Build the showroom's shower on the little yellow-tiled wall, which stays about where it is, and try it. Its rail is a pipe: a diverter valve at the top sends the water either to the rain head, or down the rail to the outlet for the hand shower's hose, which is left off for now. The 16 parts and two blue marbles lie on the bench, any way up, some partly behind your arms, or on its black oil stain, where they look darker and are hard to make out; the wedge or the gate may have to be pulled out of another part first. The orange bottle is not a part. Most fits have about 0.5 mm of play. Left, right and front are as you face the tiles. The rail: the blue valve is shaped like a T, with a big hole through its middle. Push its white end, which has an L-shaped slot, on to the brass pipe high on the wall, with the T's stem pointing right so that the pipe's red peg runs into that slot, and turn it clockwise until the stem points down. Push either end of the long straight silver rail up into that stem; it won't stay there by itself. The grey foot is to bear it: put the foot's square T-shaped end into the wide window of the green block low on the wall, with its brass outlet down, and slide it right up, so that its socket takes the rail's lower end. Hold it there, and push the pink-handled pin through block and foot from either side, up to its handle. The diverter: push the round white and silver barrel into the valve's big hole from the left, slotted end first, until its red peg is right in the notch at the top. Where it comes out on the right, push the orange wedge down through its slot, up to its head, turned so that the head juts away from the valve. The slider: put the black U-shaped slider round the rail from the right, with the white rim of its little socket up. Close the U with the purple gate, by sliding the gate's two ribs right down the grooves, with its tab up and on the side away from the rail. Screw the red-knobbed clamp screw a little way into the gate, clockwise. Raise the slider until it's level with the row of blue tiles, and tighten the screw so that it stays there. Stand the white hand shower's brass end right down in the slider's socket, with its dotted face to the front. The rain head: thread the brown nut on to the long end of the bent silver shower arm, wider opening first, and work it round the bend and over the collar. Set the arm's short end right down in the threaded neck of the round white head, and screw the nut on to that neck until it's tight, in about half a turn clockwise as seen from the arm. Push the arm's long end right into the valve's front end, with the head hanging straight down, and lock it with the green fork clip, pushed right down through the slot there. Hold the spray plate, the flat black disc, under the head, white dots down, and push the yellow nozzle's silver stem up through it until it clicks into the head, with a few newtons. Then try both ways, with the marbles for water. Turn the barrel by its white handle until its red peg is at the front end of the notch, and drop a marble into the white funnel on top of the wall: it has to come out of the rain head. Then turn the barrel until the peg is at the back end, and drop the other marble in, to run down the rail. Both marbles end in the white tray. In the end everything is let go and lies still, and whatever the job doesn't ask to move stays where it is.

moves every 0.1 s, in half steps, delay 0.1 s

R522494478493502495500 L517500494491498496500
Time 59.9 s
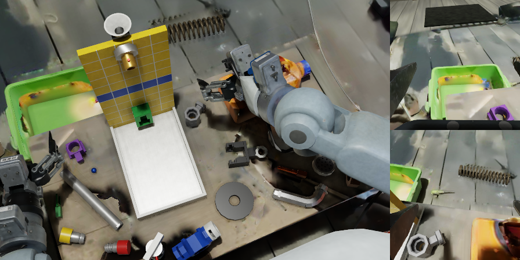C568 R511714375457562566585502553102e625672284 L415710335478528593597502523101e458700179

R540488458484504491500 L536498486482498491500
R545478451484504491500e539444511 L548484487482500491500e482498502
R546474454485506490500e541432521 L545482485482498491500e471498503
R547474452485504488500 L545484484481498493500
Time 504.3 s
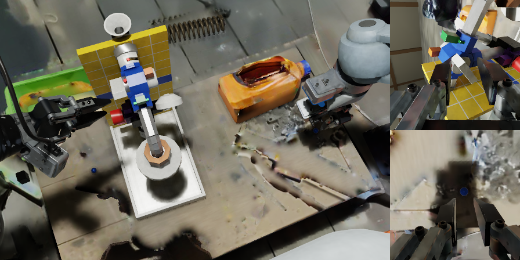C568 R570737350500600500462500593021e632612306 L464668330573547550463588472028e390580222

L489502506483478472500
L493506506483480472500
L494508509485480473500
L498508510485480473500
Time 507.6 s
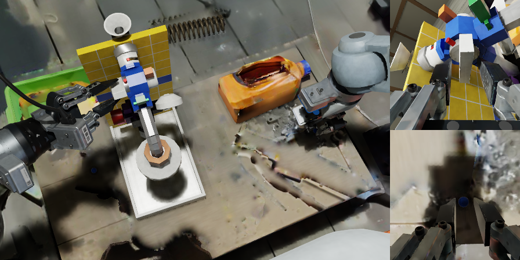C568 R570746351500600500462500592021e628613310 L467674342570528566519581445028e386594231

L506496502
R501502498500500500479 L504496501501500498472
R501502498500500500479 L504496501501500498472
R501500498500500500488 L504494501501500498482
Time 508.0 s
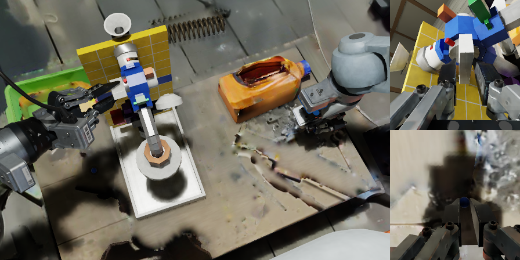C568 R570746351500600500462500592012e628614310 L467675343570528566519581445015e386594231

R501500498500500500490 L504494500501500498489
R501500498500500500490 L504494500501500498489
R501500498500500500490 L504494500501500498489
R501486498 L504494500513500501490
R501474498 L504494500524500505490
R497474501 L504494500522498504490
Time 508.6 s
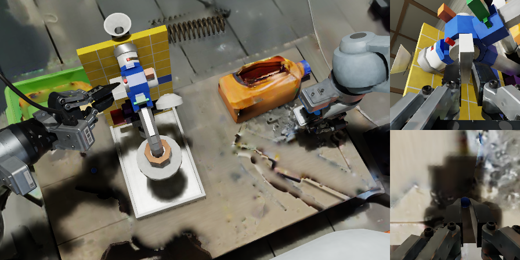C568 R570745351500600500462500592011e628613310 L467674343569526567517585450012e386595231

R497478501 L504494500518498503490
R500482500 L504494500516498502490e491526490
R500484500 L504494500516500502490e491526490
R500484500 L504494500516500502490
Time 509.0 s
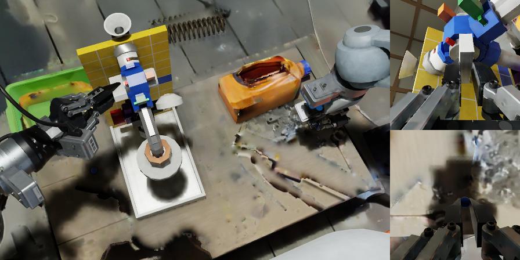C568 R570741351500600500462500592011e630612308 L467674343568519571514591462012e384600230

R500490500 L503494499510500502490
R500490500 L503494499519500506490
R501488498 L504494500531498508490
R500492500 L504494500534498507490
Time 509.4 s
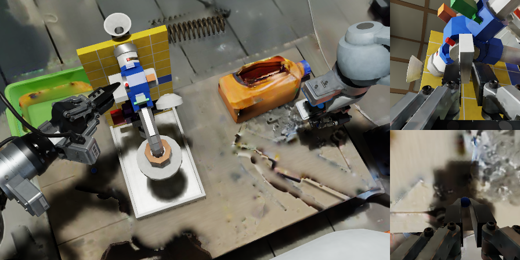C568 R570738351500600500462500592011e631612307 L467674343567513573509596475012e384603230

L504494500534500507490
L504494500535500510490
L504494500535500510490e500540511
L504494500535500510490e499542513
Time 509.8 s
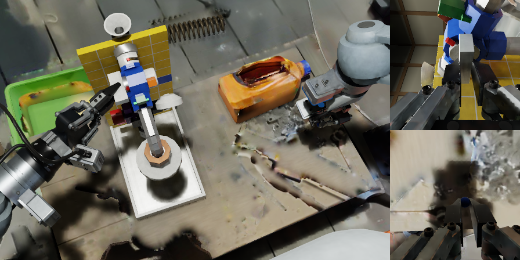C568 R570738351500600500462500592011e631612306 L467674343566499575501600500012e384610233

Re493492506 L503494499536500508490
Re493492506 L504496500536500508490
L504496500535500510490
L504494500527500507490
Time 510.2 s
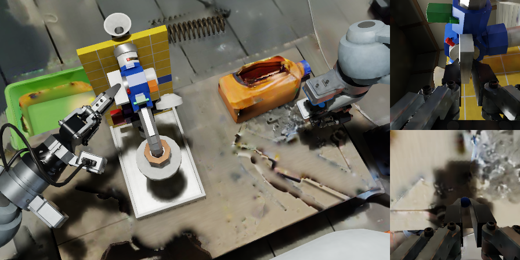C568 R570738351500600500462500593011e631611307 L468674343566485573493596526012e384617237

L503496499520500504490
L503496499512500503490
L503496499
L503496499
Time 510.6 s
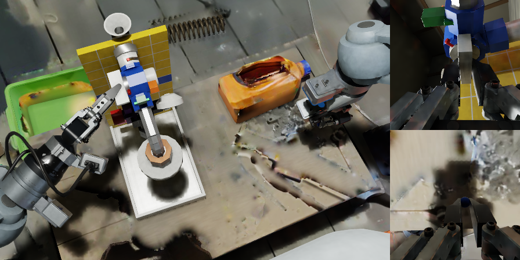C568 R570738351500600500462500592011e631610307 L468673343567479571490593537013e385621239

L503496499
L503496499
L503496499
L502496501
L502496501
L503496499
L503496499
L502496501
L502496501
L503496499
R476480501498502506490 L503496499500500500514
R454460503497504514490 L502496501500500500512
R440448511499504519490 L502496501500500500510
R462466509499504513490
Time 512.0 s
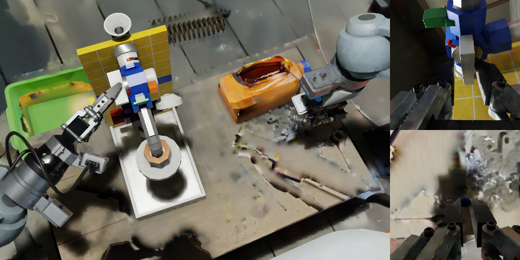C568 R564733350494600498464500593011e631610307 L468673343567478571490592537023e385621239

R463466507497504512490
R453456505497504514490
R445446513500506517490
R464464509499504513490
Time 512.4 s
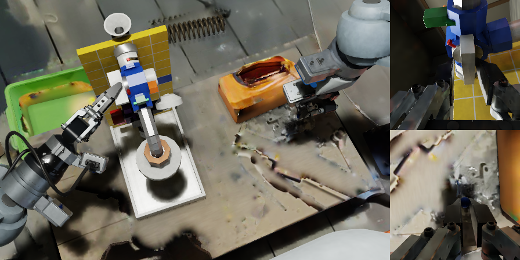C568 R555725351484599496466498594011e632609306 L468673343567478571490592538024e385621239

R465464506499504513490
R455456506498506516490
R447446509497506518490
R465464507500502511490
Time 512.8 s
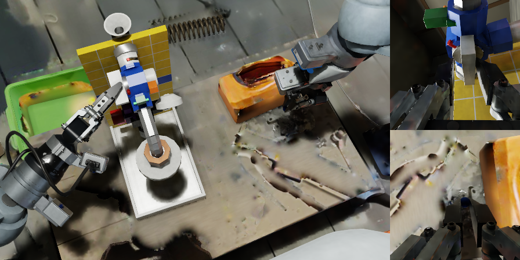C568 R546717351473596495470497595011e632609305 L468673343567478571490592537024e385620239

R466464510500504511490
R455454506498504516490
R446444511497504518490
R466462510499504513490
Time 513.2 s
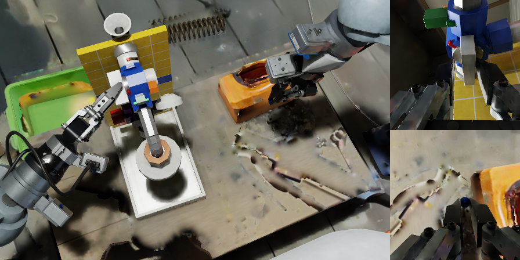C568 R537709352463593493473496596011e632609305 L468673343567479571490592537024e385620239

R468464511500504511490
R456454508499506514490
R448444512497506518490
R465462507499502513490
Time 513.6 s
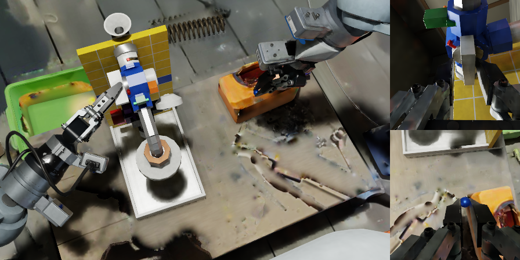C568 R528700352454588493476495597011e632608305 L468673343567479571490592537024e385620239

R468464511500504511490
R456454508499506514490
R449444510497504518490
R467462508497502512490
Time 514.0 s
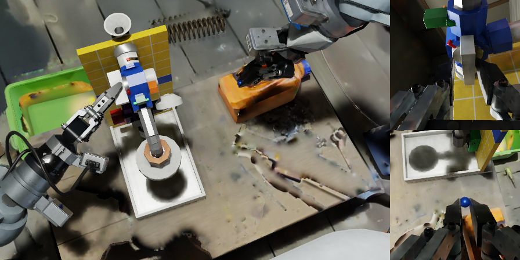C568 R519692353445583492479495598011e631608306 L468673343567479571490592537024e385620239

R472468510500504511490
R466462510499504513490
R460454508497504514490
R458454507497504514490
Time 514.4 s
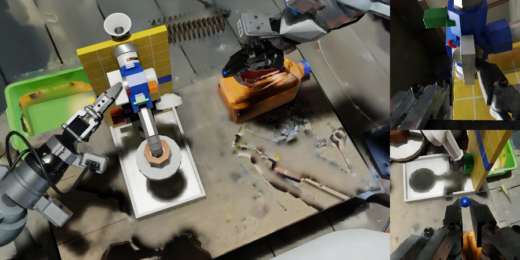C568 R512684354437577492482495598011e631607306 L468673343567479571490592537024e385620239

R460454510499504514490
R460454510499504514490
R460454510497504514490
R460454510497504514490
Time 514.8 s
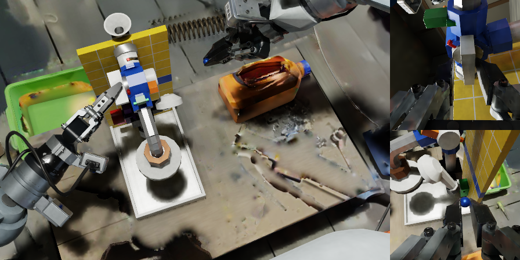C568 R503674355429570492485496599011e629607308 L468673343567479571490592537024e385620239

R458456513499504514490
R458458513499504514490
R456458513497504512490
R456458513497504512490
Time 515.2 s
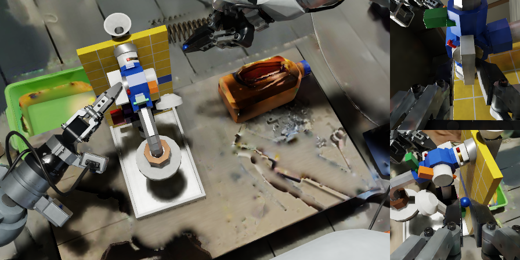C568 R494665356422562492488497599011e626606311 L468673343567479571490592537024e385620239

R448460516499504514490
R442464520498504516490
R441466519496504516490
R461478517496504511490e482514519
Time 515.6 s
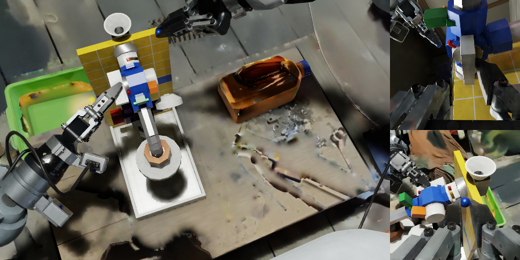C568 R482657359416554493490498600011e622606315 L468673343567479571490592537024e385620239

R465490516498502510490e483518517
R463496518498504510490
R463498513497502507490
R471498512498502506490
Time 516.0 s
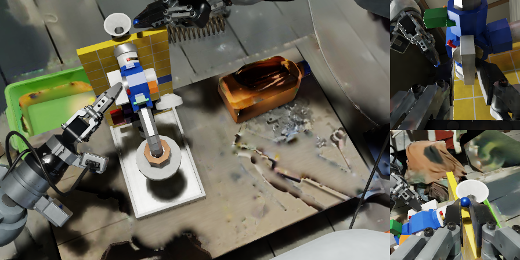C568 R474655361412547494492499600011e618607319 L468673343567479571490592537024e385620239

R478498513
R486498509499502504490
R488500508
R490506509
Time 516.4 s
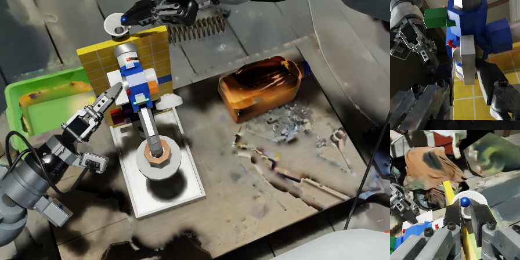C568 R470655362411545494493500600011e615608321 L468673343567479571490592537024e385620239

R488506508500502504490
R488506508
R489508506
R491502505
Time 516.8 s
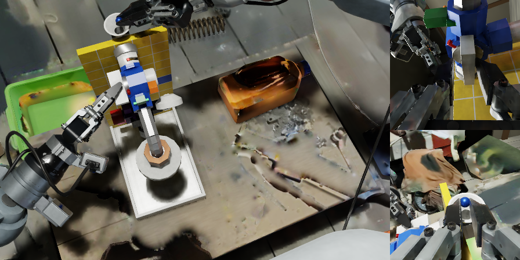C568 R467656363410543494494500600011e613609322 L468673343567479571490592537024e385620239

R498500506
R501498507
R500498506
R500498504
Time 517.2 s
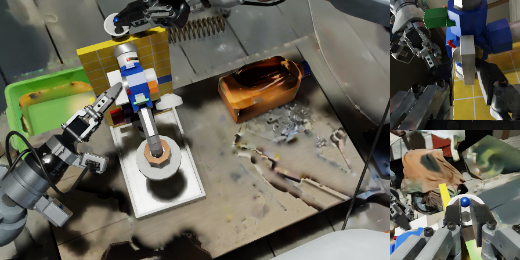C568 R467656363410543494494500600011e612609323 L468673343567479571490592537024e385620239

R500498504
R500500504
R500500504
hold
R500498504
R500498504
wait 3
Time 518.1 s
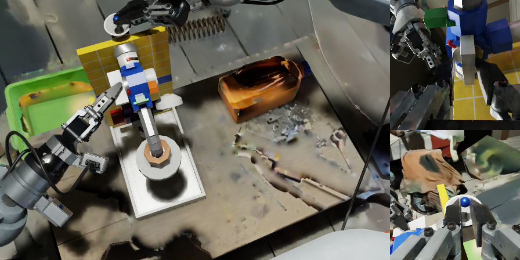C568 R467656364410543495494500600011e612609323 L468673343567479571490592537024e385620239

hold
R500500500499500502514
R500500500499500502514
R502500501500500500512
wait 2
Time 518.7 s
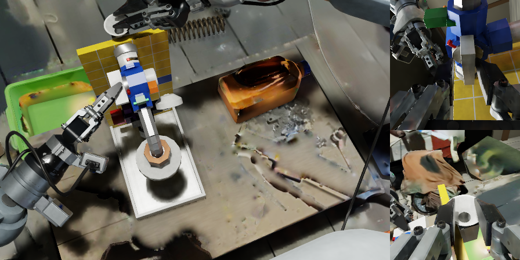C568 R466656363410542494494500600023e612609323 L468673343567479571490592537024e385620239

hold
hold
R523486503
R542474504
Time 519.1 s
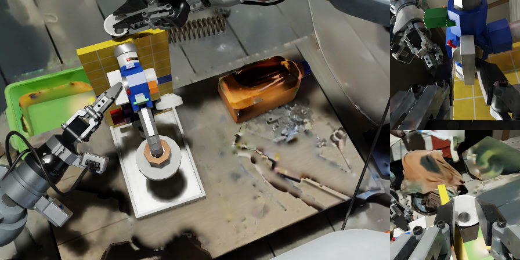C568 R467656363410542494494500600024e613609322 L468673343567479571490592537024e385620239

R551466503
R548466500
R543468500
R540470501
